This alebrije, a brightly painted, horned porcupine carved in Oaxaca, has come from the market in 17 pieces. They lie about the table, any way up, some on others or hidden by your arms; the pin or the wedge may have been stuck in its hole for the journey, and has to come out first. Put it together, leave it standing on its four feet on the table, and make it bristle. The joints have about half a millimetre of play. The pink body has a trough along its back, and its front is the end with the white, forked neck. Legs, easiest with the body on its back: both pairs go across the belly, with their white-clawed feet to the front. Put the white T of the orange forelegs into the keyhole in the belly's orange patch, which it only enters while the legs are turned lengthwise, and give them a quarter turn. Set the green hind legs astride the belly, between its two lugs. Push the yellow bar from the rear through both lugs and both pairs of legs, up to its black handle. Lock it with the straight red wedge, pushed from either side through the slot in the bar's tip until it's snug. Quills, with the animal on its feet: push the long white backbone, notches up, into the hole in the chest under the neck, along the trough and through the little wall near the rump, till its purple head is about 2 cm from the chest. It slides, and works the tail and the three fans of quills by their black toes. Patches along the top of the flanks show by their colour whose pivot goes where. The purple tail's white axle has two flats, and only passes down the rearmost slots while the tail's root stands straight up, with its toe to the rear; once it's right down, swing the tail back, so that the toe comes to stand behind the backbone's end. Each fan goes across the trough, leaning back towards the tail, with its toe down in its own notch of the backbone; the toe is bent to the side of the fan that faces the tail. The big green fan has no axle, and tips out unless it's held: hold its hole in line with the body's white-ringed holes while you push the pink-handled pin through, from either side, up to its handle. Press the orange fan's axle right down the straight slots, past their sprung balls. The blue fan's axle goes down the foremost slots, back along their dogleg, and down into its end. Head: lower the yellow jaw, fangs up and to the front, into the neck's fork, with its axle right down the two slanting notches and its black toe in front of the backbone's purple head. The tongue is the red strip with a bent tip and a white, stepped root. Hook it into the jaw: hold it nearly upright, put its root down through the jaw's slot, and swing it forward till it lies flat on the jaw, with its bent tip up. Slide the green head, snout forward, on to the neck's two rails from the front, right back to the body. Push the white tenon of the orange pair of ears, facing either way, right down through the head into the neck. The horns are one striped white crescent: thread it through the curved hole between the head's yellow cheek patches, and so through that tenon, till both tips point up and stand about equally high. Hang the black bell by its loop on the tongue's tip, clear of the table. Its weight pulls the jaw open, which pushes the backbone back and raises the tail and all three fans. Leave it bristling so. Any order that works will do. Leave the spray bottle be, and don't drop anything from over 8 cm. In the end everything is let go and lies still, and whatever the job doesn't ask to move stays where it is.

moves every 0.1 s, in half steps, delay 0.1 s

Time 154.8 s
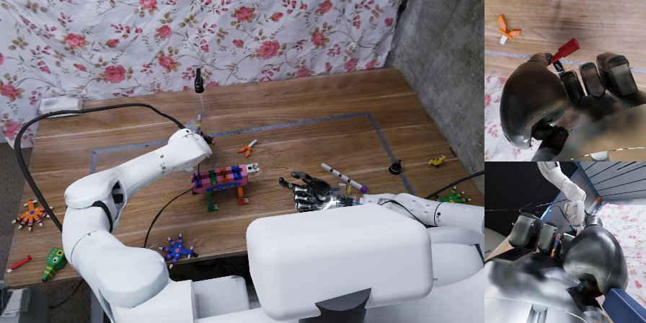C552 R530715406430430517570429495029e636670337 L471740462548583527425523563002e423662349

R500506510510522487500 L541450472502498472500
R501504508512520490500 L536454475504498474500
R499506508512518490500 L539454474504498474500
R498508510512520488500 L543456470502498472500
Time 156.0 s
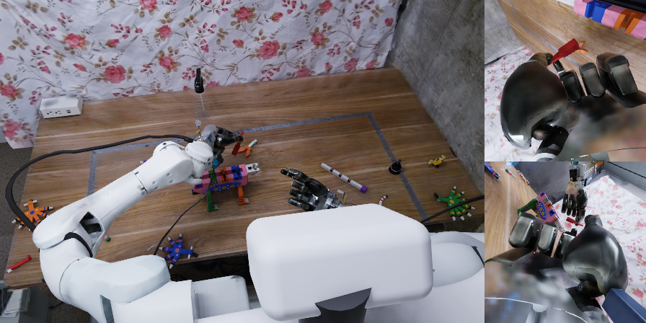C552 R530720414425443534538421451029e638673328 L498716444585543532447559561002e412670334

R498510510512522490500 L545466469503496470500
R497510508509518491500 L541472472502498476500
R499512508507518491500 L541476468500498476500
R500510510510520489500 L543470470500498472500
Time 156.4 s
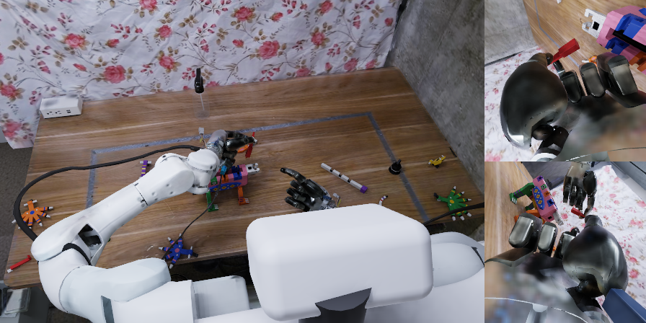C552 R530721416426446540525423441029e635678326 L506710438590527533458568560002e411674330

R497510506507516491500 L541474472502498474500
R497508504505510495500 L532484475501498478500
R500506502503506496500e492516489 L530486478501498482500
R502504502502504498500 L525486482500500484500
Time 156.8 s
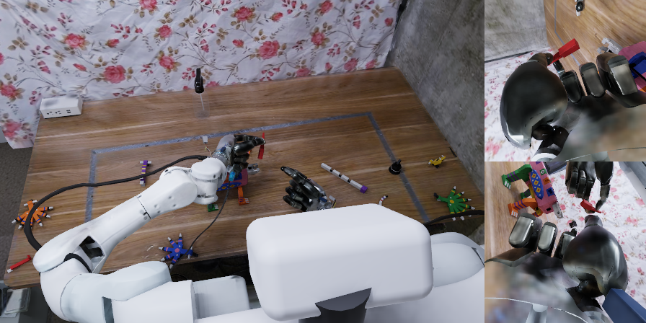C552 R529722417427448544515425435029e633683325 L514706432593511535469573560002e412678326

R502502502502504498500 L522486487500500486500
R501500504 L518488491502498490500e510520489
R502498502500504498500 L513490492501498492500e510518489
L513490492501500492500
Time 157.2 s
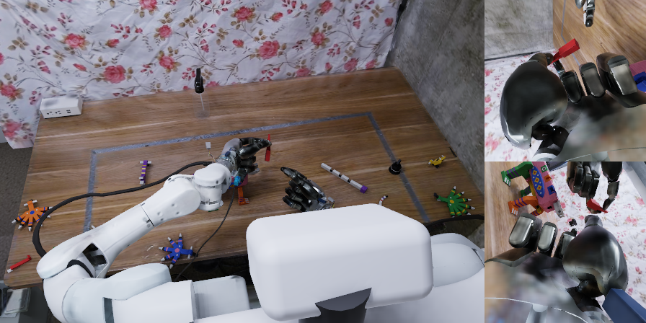C552 R529723418427448545512425434029e632685324 L517705430594504535474576560002e413681323

L513490494501500492500
L513488494501498492500
L513490494501498492500
L509492497
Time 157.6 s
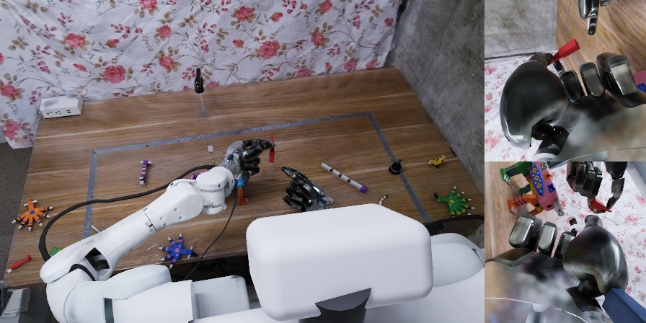C552 R530723418427449546511425434029e632685324 L520704428593499536478577560002e414683322

L504494501
L502492502
L499492504
L500494502
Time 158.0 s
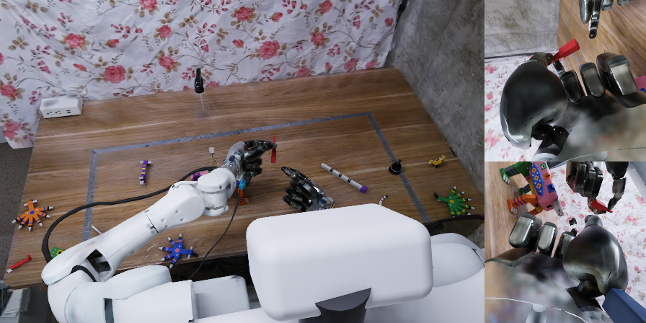C552 R530723418428449546511425434029e632685324 L521704428593498536479577560002e414684322

L500494502
L500494502
L497496504
L497496504
L497496504
L500496502
L500496502
L498498502
L500498502
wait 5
R494492499502502498500
R488482496503504496500
R477464492505506497500
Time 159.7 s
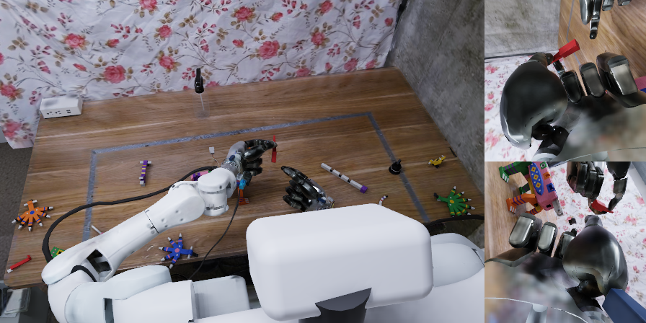C552 R529722418428449547509426433029e631685324 L521703428593497536479577560002e414684322

R467450493507508495500
R464454500505506497500
R464462511
R474476514
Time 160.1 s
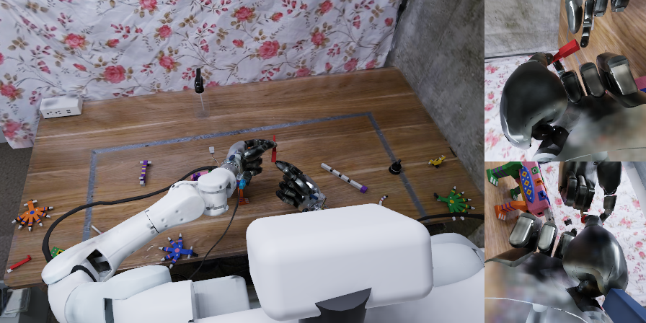C552 R523714417428450549504428431029e630687325 L521703428593497536479577560002e414684322

R480482511
R489492508
R493494505
R495498503500500498471
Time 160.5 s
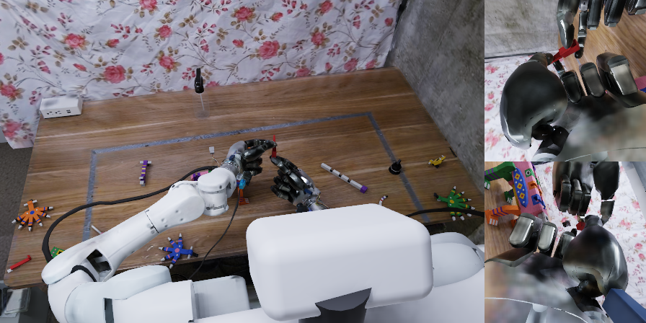C552 R520711419428450549504428431029e628688326 L521703428593497536479577560002e414684322

R498500502500500498471
R498500500500500500493
R498500500500500500493
R498500500500500500493
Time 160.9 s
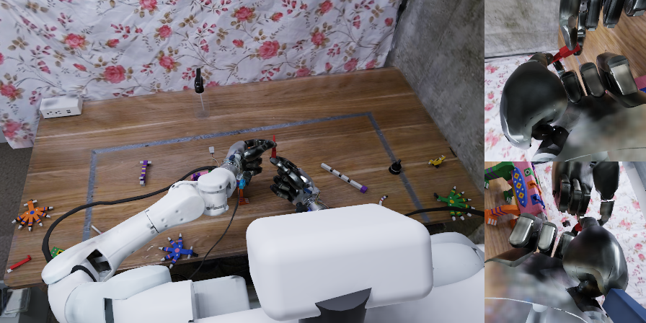C552 R520711419428450549503428431011e628688327 L521703428593497536479577560002e414684322

hold
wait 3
L500500500500502500517
L500500500500502500517
L500500500500500500509
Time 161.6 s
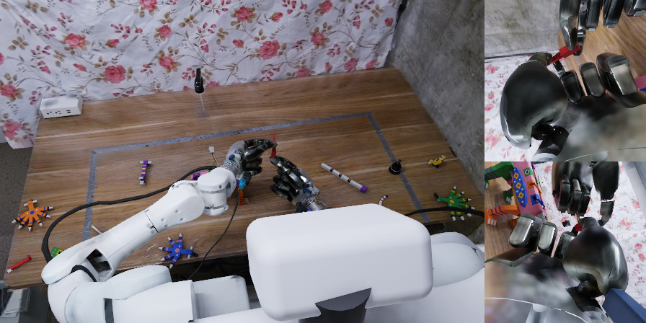C552 R519711419428450549503428431011e628688327 L521703428594497535479577560009e414684322

hold
hold
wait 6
L492500497
L487502494
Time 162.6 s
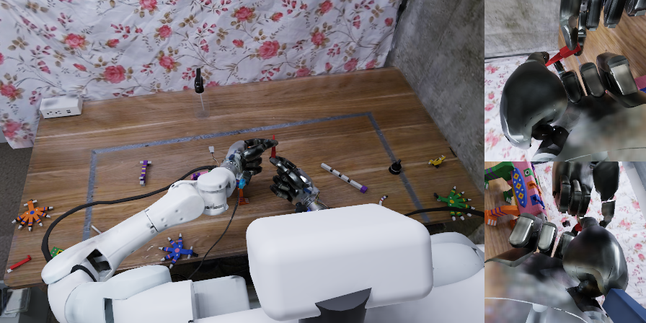C552 R519711419428450549503428431011e628688327 L521703428593497535479577561014e414684321

R499502494496498499493 L472508486505502505500
R496502487490496498493 L463512478511502508500
R490510474481494495493 L464524472518502515500
R485516463475490494493 L471536467521504519500
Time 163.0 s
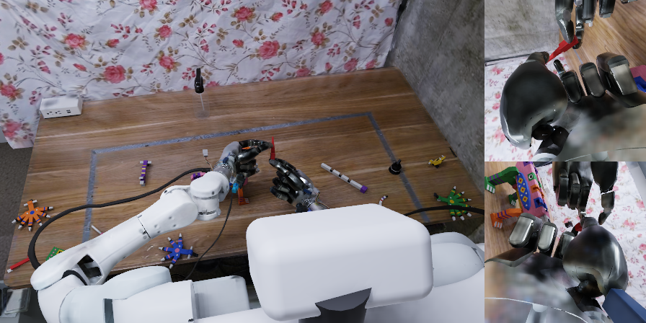C552 R519712417427454550504424435011e630686327 L516703425594499534477571566014e410682317

R483522455470488495493 L480544460523508522500
R483528453468488495493 L480544460523508522500
R481536451469488493493 L480542460523506522500
R481540453469488493493 L478544462525506522500
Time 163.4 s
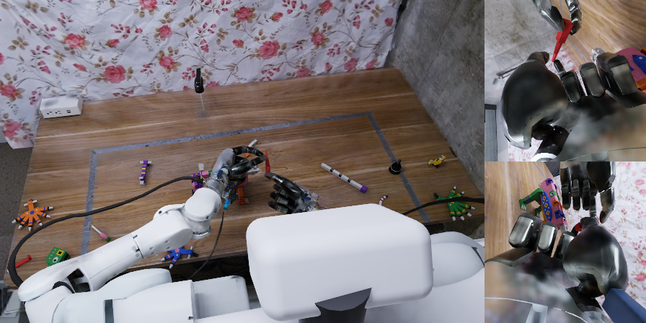C552 R515718409421468552505412453011e634679328 L512708419595507530471553580014e407682310

R481546453468488495493 L477544464523506522500
R483548455468488495493 L477546464521506521500
R490530474481492495493 L485532477512504514500
R492532476484494496493 L485532479512502514500
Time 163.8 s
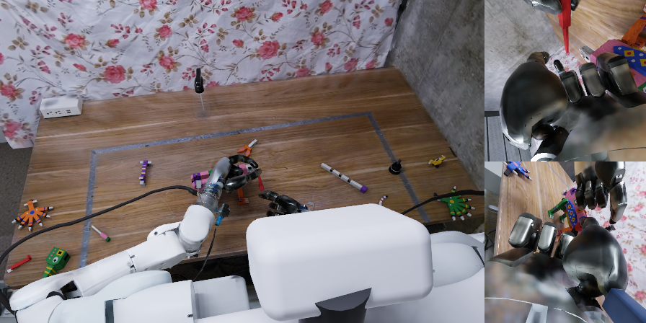C552 R512727400416482551504404474011e636676329 L509714413595515528468533589014e405681305

R487548468477492494493e496506499 L484528475520504517500
R488544470479492495493 L485530477514504512500
R489540480482494497493 L483534477514504514500
R489554480478494497493 L482532473521504519500
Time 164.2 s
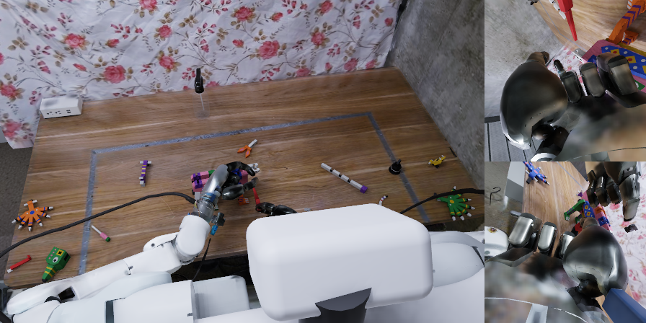C552 R509736394413492548502401488011e636676330 L506718409594521528468519593014e404681302

R490542484484494498493 L483528479514502514500
R490530502492496499493 L481532477514504514500
R488532514492498499493 L480530471523506520500
R489524517 L479540468523504522500
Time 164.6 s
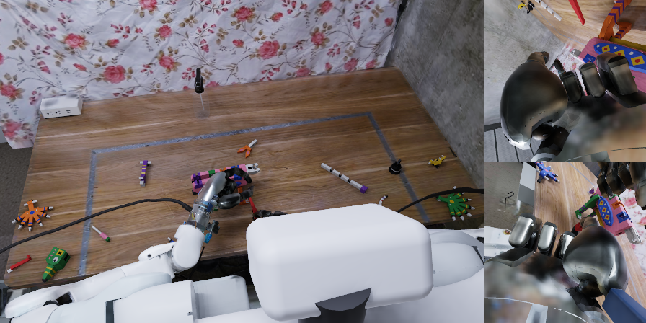C552 R507744392411498546501400498011e634678331 L504722404592528528470501596014e404681300

R494510515 L480540471519504519500
R496504510 L485530479514504514500
R499504504 L484524483512502512500e502508484
L488518484511502510500e505508483
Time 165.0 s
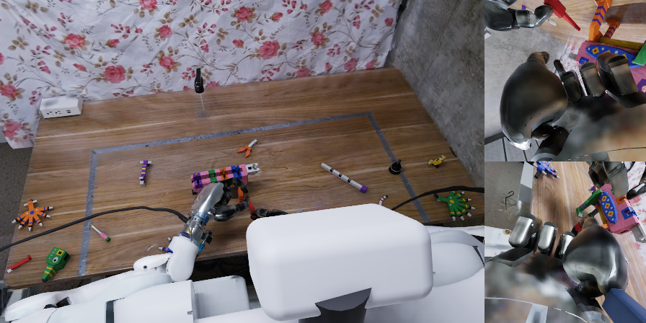C552 R506746395411499546501400500011e632680333 L501727399589535530475483595014e404682298

L488518486509502507500
L492516487509502507500
L491514493507500507500
L493512491507502507500
